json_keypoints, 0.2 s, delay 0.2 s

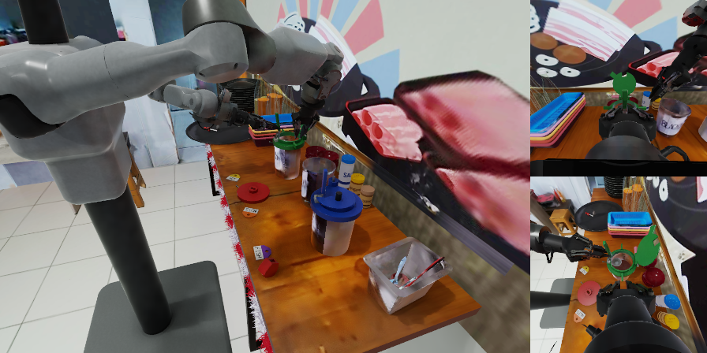R 635 31 212, 2 49 -87, 100 -3 0, 19. L 589 131 215, 93 -4 -36, -4 -100 1, 14. Camera 266 -771 590, 25 81 -53, 96 -29 -1
{"right": {"points": [633.2, -28.0, 316.8, 615.8, 31.3, 212.1, 654.7, 30.1, 212.1]}, "left": {"points": [477.1, 136.6, 258.0, 588.4, 114.4, 215.3, 589.8, 148.3, 215.0]}}

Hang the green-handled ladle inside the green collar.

{"right": {"points": [633.1, -28.0, 316.7, 615.1, 31.3, 212.0, 655.3, 30.0, 212.1]}, "left": {"points": [476.1, 136.3, 247.4, 587.5, 121.0, 204.3, 588.4, 141.0, 204.1]}}
